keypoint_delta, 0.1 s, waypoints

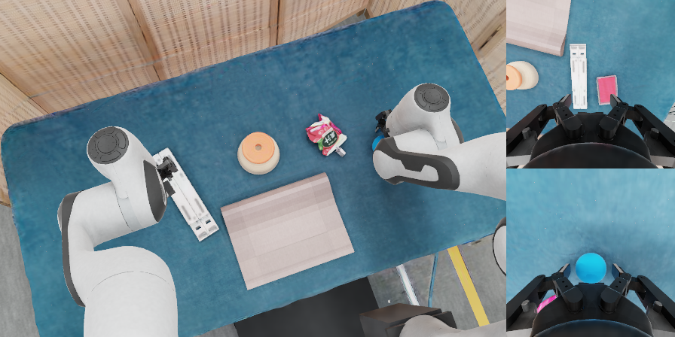R 355 1169 362, 0 100 0, 31 0 -95, 85. L -239 1035 221, 0 100 0, -84 0 -54, 80. Camera 1206, 0 97 25, 100 0 0

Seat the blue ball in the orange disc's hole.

R500500500511500463487500539 L499500500506501500498500496
